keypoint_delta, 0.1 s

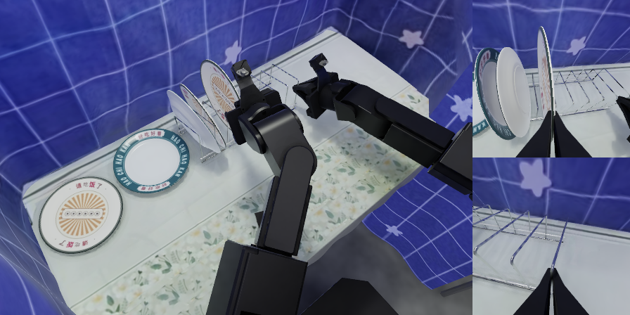R 152 626 585, -62 44 65, 70 -6 71, 2. L 11 518 440, -31 54 79, 89 -13 43, 2. Camera 707, 0 85 52, 100 0 0

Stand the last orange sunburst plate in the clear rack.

R500500500503500503497500497 L487516507495505496504504499
